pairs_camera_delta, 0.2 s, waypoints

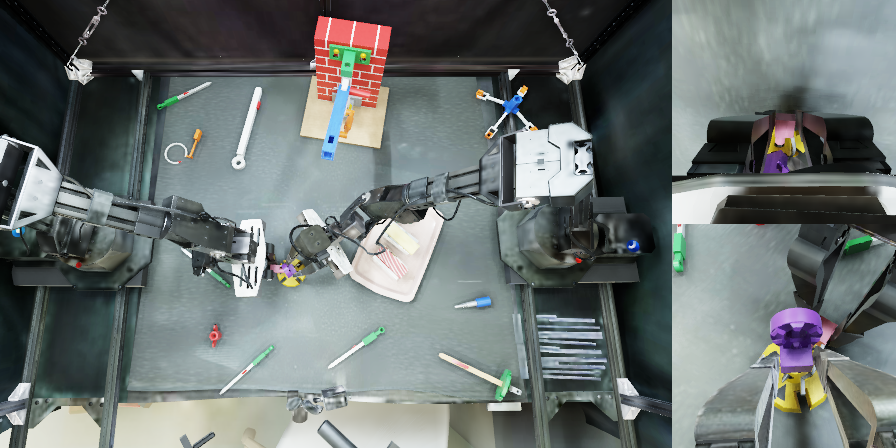R -89 93 839, -74 57 36, -55 -82 18, 20. L -135 97 858, 20 31 93, 0 -95 32, 14. Camera 877, 1 -23 -97

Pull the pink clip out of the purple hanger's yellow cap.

R: position x=+0 y=+0 z=+0 rotation rx=+0.1 ry=+0.0 rz=-0.1 grip=-20 | L: position x=-9 y=+2 z=-1 rotation rx=+0.0 ry=-0.1 rz=+0.5 grip=-14
